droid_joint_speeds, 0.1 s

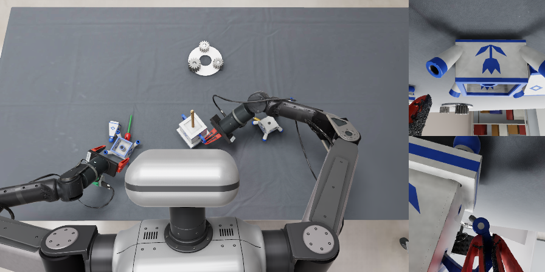R joints 15 147 -84 26 -53 87, 360 -51 74, -34 70 -63, -74 -61 -27, 7. L joints 6 107 -35 86 54 113, 320 268 73, 60 -31 -74, 47 88 1, 89. Camera 30 -19 1142, 31 -2 -95, -3 -100 1

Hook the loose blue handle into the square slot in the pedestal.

[-0.07, -0.05, 0.02, 0.05, 0.15, -0.27, 1.00, 0.00, 0.00, 0.00, 0.00, 0.00, 0.00, 0.11]
